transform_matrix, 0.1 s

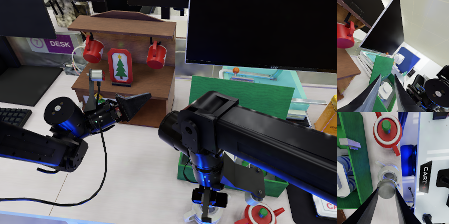R 213 -72 114, -1 -19 -98, -100 9 -1, 32. L 384 99 227, 51 -84 20, -74 -30 61, 31. Camera -17 -6 607, 68 8 -72, 12 -99 0
right matrix: -0.091 -0.996 -0.008 0.213 -0.978 0.091 -0.189 -0.072 0.189 -0.009 -0.982 0.114; gripper: 0.032
left matrix: 0.451 -0.735 0.506 0.384 0.457 -0.296 -0.839 0.099 0.766 0.610 0.202 0.227; gripper: 0.031

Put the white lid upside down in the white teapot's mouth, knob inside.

right matrix: -0.091 -0.996 -0.012 0.212 -0.975 0.092 -0.201 -0.073 0.201 -0.006 -0.980 0.114; gripper: 0.021
left matrix: 0.452 -0.735 0.505 0.384 0.457 -0.295 -0.839 0.099 0.766 0.610 0.203 0.227; gripper: 0.032
